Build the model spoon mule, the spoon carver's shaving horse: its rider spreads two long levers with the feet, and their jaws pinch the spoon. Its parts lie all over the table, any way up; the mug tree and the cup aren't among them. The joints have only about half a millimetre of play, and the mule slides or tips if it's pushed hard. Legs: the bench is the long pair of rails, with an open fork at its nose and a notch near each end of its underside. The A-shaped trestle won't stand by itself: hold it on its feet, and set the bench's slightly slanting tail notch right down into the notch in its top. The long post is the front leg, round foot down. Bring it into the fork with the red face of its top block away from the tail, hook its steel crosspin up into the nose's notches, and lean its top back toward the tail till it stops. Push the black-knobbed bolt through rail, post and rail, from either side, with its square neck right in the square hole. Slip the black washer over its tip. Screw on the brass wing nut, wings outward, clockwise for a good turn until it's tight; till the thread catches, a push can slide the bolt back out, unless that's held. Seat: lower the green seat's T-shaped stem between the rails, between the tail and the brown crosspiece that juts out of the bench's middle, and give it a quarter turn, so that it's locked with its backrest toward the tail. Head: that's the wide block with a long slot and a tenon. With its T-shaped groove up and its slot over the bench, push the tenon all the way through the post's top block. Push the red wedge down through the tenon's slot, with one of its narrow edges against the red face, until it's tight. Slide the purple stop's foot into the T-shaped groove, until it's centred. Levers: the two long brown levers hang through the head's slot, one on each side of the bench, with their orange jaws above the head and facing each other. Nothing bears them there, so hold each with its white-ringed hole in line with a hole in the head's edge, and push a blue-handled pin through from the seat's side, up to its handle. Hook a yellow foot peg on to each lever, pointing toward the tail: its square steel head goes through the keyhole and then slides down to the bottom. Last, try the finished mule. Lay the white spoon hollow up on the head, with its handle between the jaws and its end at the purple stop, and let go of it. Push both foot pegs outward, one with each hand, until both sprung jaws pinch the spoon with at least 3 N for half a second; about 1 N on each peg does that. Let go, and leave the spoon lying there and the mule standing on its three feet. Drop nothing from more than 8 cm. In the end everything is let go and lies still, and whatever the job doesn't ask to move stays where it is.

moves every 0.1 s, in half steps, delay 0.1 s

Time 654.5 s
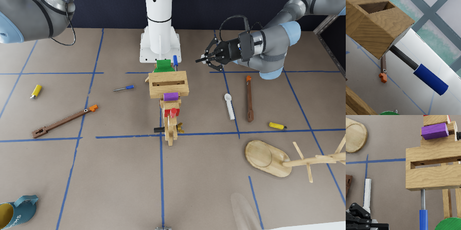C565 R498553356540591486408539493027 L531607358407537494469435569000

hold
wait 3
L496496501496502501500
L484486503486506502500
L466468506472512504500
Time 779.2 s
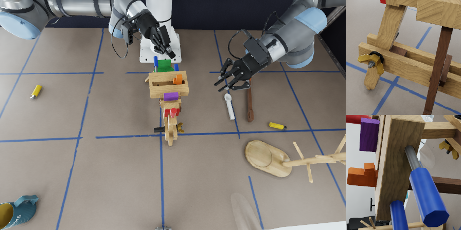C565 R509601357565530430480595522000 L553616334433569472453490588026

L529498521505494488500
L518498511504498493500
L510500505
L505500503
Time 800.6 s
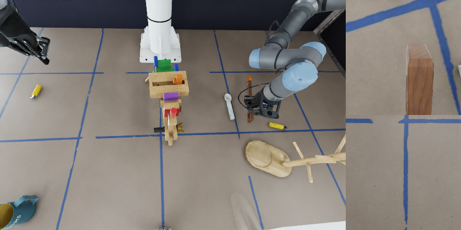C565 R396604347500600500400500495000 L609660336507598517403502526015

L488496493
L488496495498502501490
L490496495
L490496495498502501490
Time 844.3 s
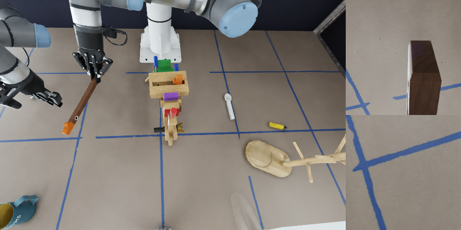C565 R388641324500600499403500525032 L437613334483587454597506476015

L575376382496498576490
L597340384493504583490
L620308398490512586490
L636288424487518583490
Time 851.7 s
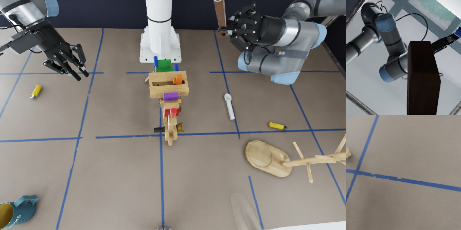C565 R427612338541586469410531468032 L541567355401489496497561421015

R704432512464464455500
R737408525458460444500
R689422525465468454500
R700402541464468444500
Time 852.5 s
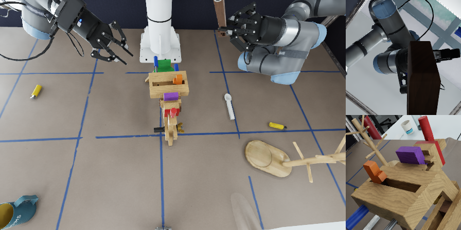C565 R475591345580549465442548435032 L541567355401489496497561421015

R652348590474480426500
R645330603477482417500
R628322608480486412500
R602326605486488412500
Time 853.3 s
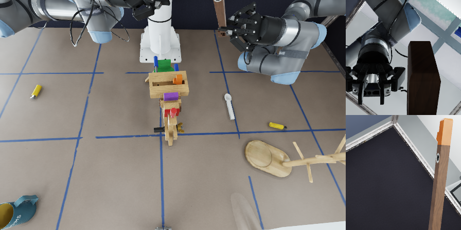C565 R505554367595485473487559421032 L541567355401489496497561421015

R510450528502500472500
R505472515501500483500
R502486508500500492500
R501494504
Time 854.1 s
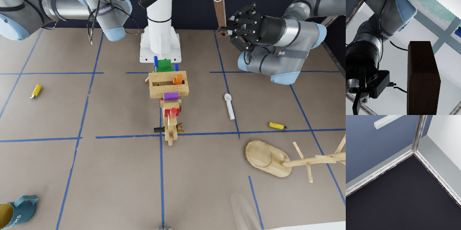C565 R507546372591470473497561421032 L541567355401489496497561421015

hold
R512504484
R539514442
R572518383502498499500
R595516328
R600508297
R585500314
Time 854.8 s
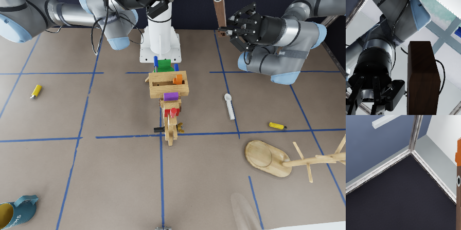C565 R514548361592470474497561421032 L541567355401489496497561421015

R557494362
R533494413
R517494451
R507496475
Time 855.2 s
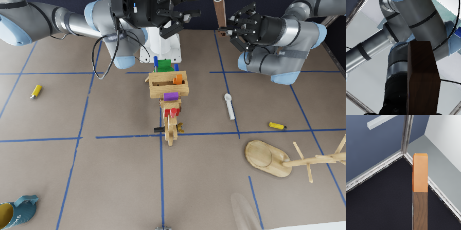C565 R522548343592470474498562421032 L541567355401489496497561421015

R503498489
hold
R497500505
R497500509
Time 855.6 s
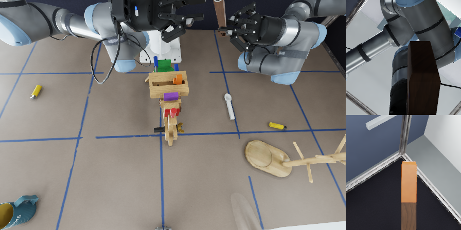C565 R523548339592470474498562421032 L541567355401489496497561421015

R497500509
R497502509
R498504507
R499502504
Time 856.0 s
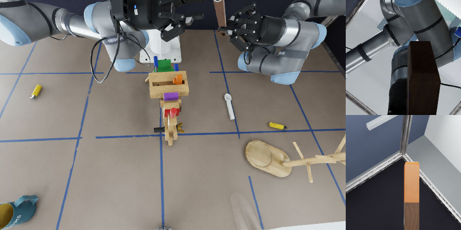C565 R523547340592470474498562421032 L541567355401489496497561421015

hold
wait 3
R521494492
R555482482
R575476478
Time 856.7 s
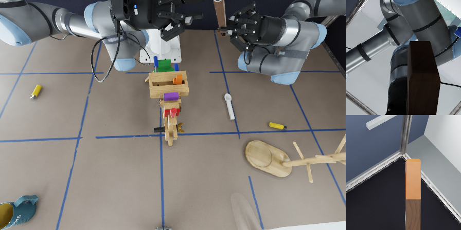C565 R524548340592470474498562421032 L541567355401489496497561421015

R565478479
R545482484
R526490490
R513494494
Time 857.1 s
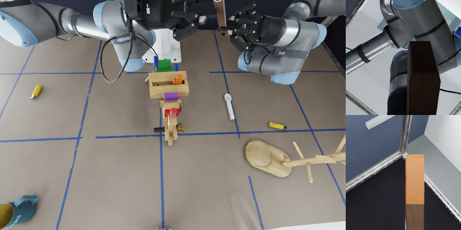C565 R531545338592470474498562421032 L541567355401489496497561421015

R505496496
R503496497
hold
hold
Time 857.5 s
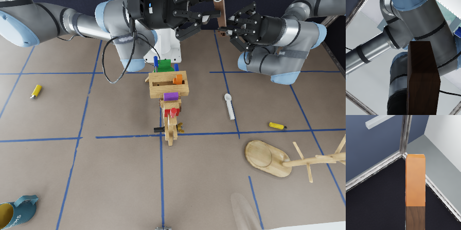C565 R532545338592470474498562421032 L541567355401489496497561421015

hold
hold
R498502501500500500468
R498502501500500500468
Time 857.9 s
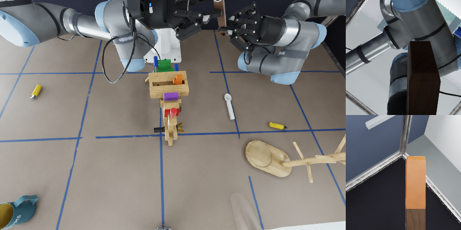C565 R532545338592470474498562421032 L541567355401489496497561421015

R498502501500500500468
hold
R498502501500500500484
R498502501500500500485
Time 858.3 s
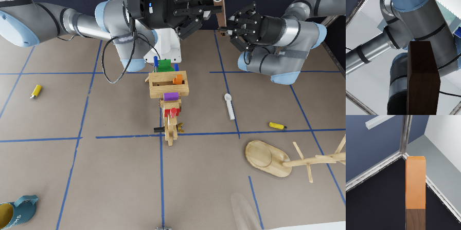C565 R532545338592470474498562421015 L541567355401489496497561421015

R500500500500500500485
R501500502
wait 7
L500500500500500500518
L500500500500500500518
L500500500500500500518
L500500500500500500518
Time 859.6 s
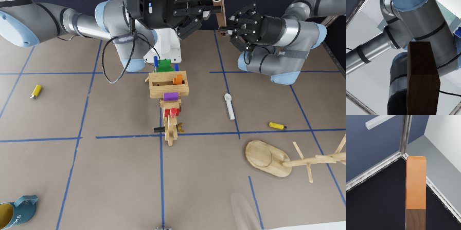C565 R532545338592470474498562421015 L541567355401489496497561421015

L500500500500500500517
hold
hold
hold
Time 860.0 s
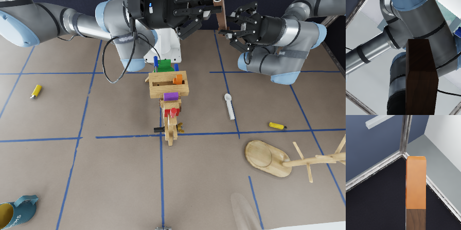C565 R532545338592470474498562421015 L541567355401489496497561421032

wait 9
L542506500
L624514503
L667520507
L648518508
L607512508
L562508505
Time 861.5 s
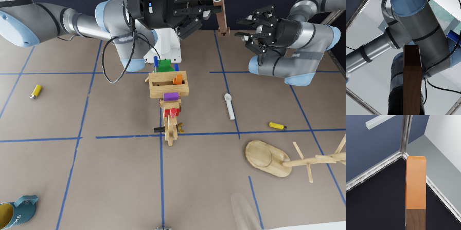C565 R532545338592470474498562421015 L556569356401489496496561421032

L532504503
L515502502
L509502502
hold
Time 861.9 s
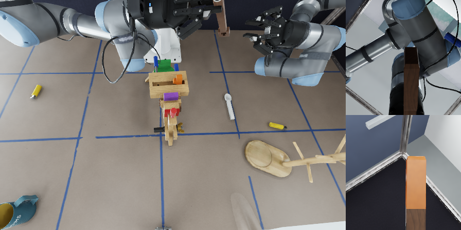C565 R532545338592470474498562421015 L562569356401489496497561421032

hold
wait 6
R504496505
R507492510500498500490
R514486519501496502490
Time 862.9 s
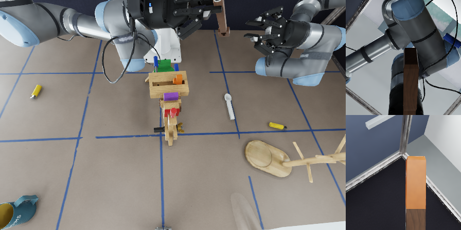C565 R532545338592470474498562421015 L562570356401489496497561421032

R518480526500494500490
R525476528497492503490
R529474529493492506490
R535476521488488516490
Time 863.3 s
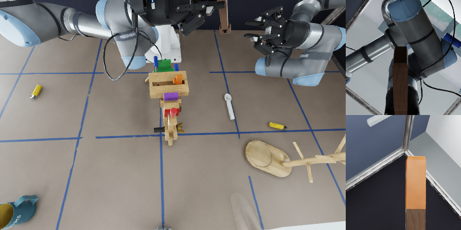C565 R534543340592471475499562421015 L562570356401489496497561421032

R541480513484486524490
R540484501479482535490
R539490491477478542490
R528500483477476549490
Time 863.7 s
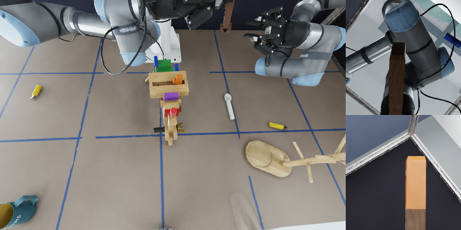C565 R539541342596478482498557418015 L562570356401489496497561421032

R520506475478476552490
R504510470479474556490
R492512467482474558490
R480510466485476555490
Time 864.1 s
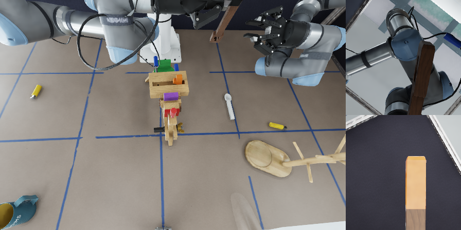C565 R542542339600499494495548412015 L562569356401489496497561421032

R471508467490478551490
R464506469493480546490
R460506470497482540490
R468502478498488528490
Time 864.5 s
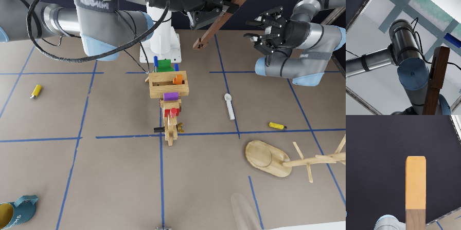C565 R539544335598520503494542410015 L562569356401489496497561421032

R469504480499490523490
R468508478500492521490
R476506482501494516490
R473508481501496516490
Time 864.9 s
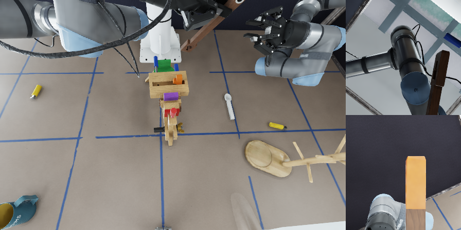C565 R535545333595531507493541409015 L562569356401489496497561421032

R471510479503496516490
R468512476503498516490
R465514475503498516490
R473512479502498512490
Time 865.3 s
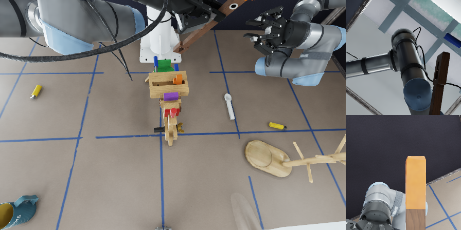C565 R532546330592538509492542409015 L562569356401489496497561421032

R470514478503498512490
R468516476504498513490
R473514481503500510490
R471514479503500512490
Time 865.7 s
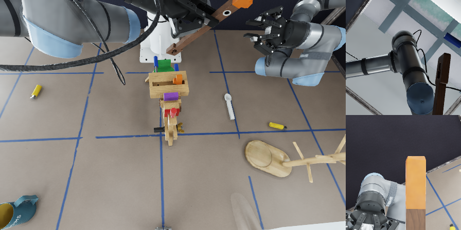C565 R528548328590542510491542410015 L562569356401489496497561421032

R468512478503498512490
R474510483503498510490
R471510481503498512490
R469512480503500512490
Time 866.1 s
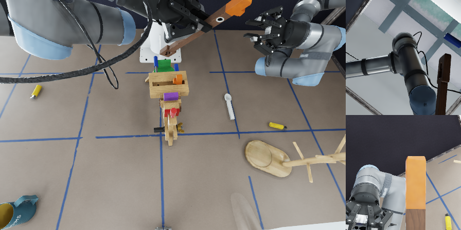C565 R525549326588546512489543410015 L562569356401489496497561421032

R466514477505500511490
R463518473505502511490
R471514479505502509490
R470518478505502509490
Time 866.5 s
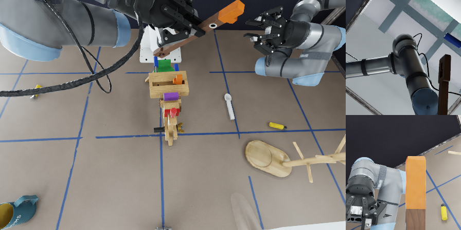C565 R522551324586550513487544411015 L562569356401489496497561421032

R470518478505502509490
R476516482504502507490
R473518479504502507490
R470518478504502507490
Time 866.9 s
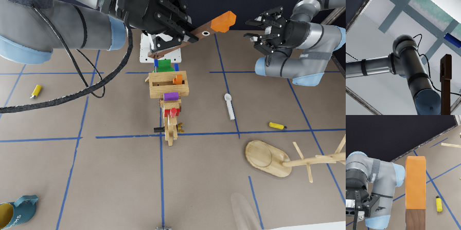C565 R518553321584553513485546412015 L562569356401489496497561421032

R468522476504502507490
R467522474504502507490
R473518479504502505490
R473518479504502505490
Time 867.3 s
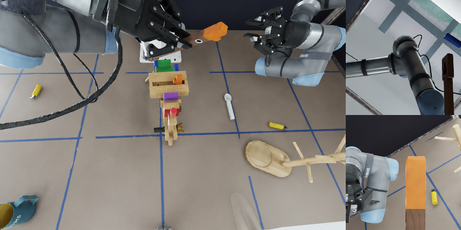C565 R515555319583555513483547413015 L562570356401489496497561421032

R475518478504504505490
R476516482504502505490
R478516482502504506490
R478516482502502506490
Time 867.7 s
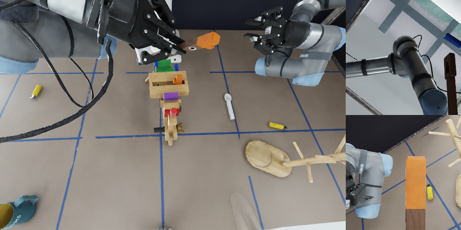C565 R512557317582556513481548414015 L562570356401489496497561421032

R478516483502502506490
R481514487
R481514487503502503490
R483512486
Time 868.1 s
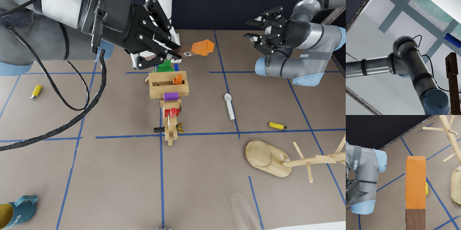C565 R510559315580558513479548415015 L562570356401489496497561421032

R484512488503502503490
R486510488
R486510489
R489508491
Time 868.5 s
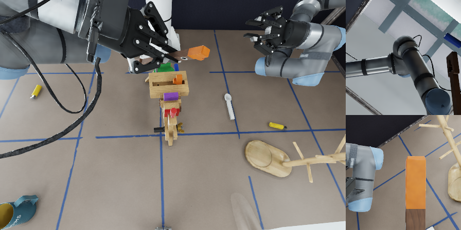C565 R508561314580559513478549415015 L562570356401489496497561421032

R489508491501502502490
R489506491
R489506493
R489506493501502502490
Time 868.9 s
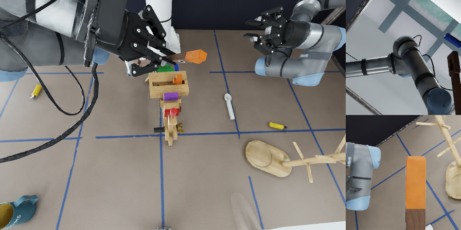C565 R507562313580559513477549416015 L562570356401489496497561421032

R489504493
R492504494
R492504494
R492504494501500502490
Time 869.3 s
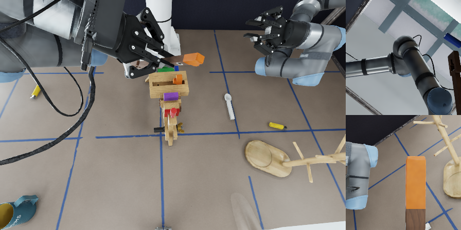C565 R506562312579560513477549416015 L562570356401489496497561421032

R492504494
R492504494
R492504494
R492504494501502502490
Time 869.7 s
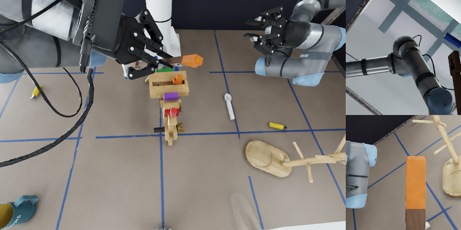C565 R506563312579560513476549416015 L562570356401489496497561421032

R492504494
R492504494
R493502496
R494500495
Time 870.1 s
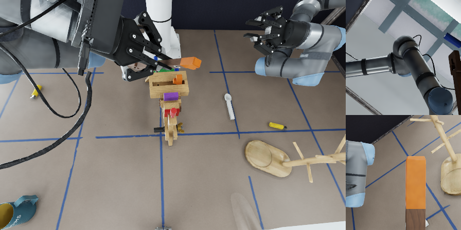C565 R505564311579560513476550417015 L562570356401489496497561421032

R495500497
R497498497
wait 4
R469550472504504507490
R402642423511510522490
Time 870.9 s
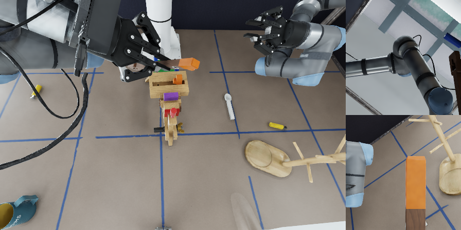C565 R504564311579561512475549417015 L562570356401489496497561421032

R364690401515514529490
R378668413514512525490
R411622441510510518490
R447570468505506511490
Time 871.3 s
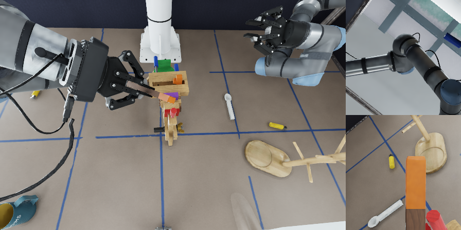C565 R492581301573567512467550420015 L562570356401489496497561421032

R473536485504504505490
R488518493
R494510495
R498504499
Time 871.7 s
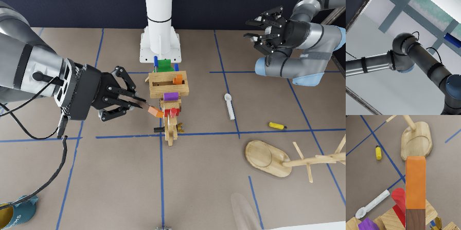C565 R487587298571569512464551422015 L562570356401489496497561421032

hold
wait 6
R484548496497496503490
R442660494490488509490
R394772500484480517490
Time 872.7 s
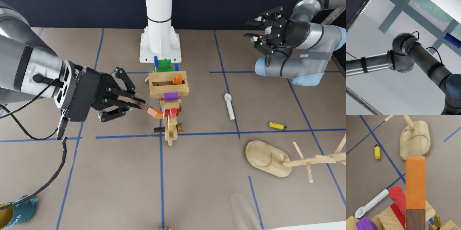C565 R486589298571569512464550422015 L562570356401489496497561421032

R401754504486482517490
R421696507489486514490
R424670512491488513490
R449614511495492510490
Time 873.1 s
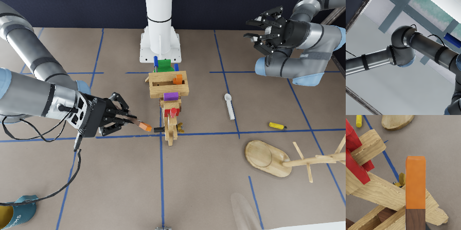C565 R476616297566574512467544416015 L562570356401489496497561421032

R463580509496494507490
R479550506
R489528505
R495518504
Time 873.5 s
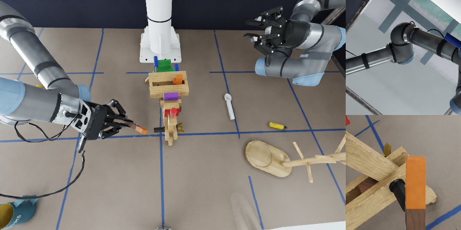C565 R471626298563576512468541415015 L562570356401489496497561421032

R497512503
R499508502
R499506502
hold
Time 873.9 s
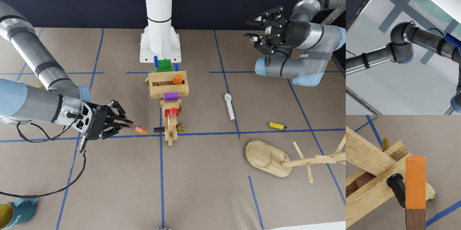C565 R470628299563577513468540414015 L562570356401489496497561421032

hold
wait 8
R508500512494494495490
R524506551480474487490
R544510600460452477490
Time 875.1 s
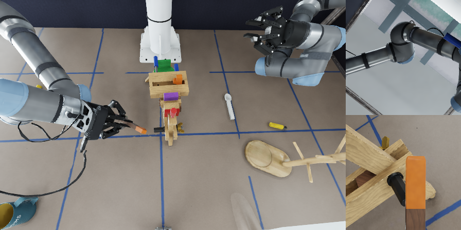C565 R470628299563577513468540414015 L562570356401489496497561421032

R560512645444434467490
R564508667437426463490
R553502649444436465490
R537500610459454475490
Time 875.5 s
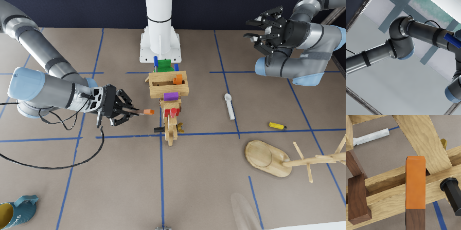C565 R477629314569571514494524403015 L562570356401489496497561421032

R522498568475472485490
R511500538487486491490
R506500519494494495490
R503502510
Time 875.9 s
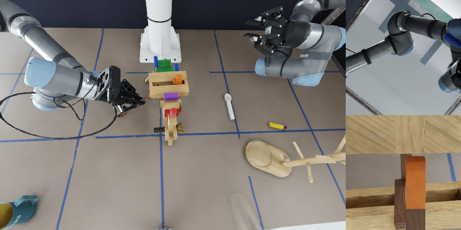C565 R480629324572567515510511401015 L562570356401489496497561421032

R501502504
hold
hold
hold
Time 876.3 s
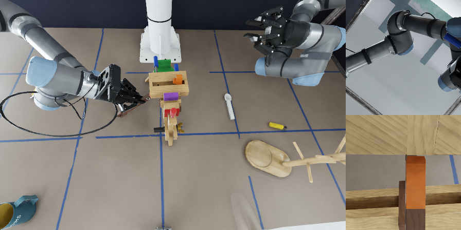C565 R481629325573567515511510401015 L562570356401489496497561421032

hold
L496498499502500501500
L486498496511498501500
L468496491524496503500
L448494486542492506500
L428494484559490510500
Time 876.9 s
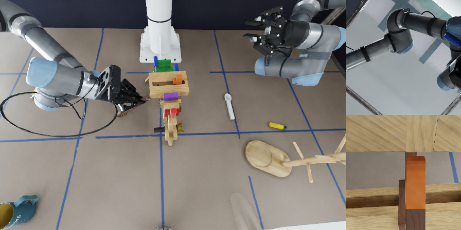C565 R480629325573567515511510401015 L561569355401489494497564424032

L410496479577486513500
L397500476592482514500
L386508475603478515500
L378516476614476518500
